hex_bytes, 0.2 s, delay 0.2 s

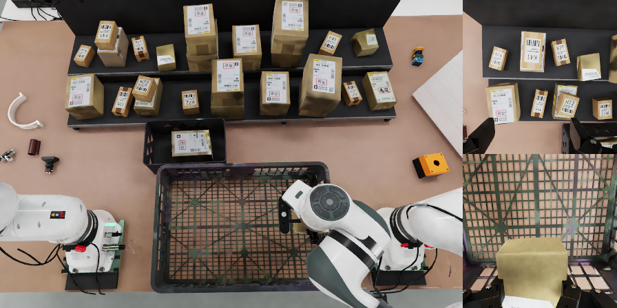R 229 857 97, 14 99 1, 1 -1 100, 61. L -469 581 672, 4 100 7, 100 -5 6, 89. Camera 1040, -1 94 34, 100 1 0

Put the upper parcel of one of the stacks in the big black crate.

86A7C2A2D80480A7F4C25800800800800800800000
